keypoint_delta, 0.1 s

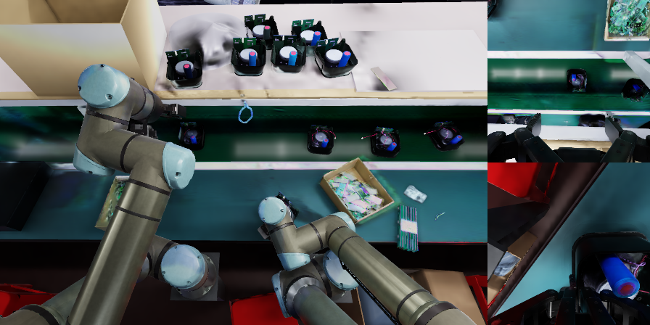R 149 983 311, 27 94 20, -60 0 80, 4. L -238 591 503, 4 86 51, -100 2 5, 88. Camera 1038, -2 86 50, 100 2 0

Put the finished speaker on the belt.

R499500515496500507499500499 L500500500
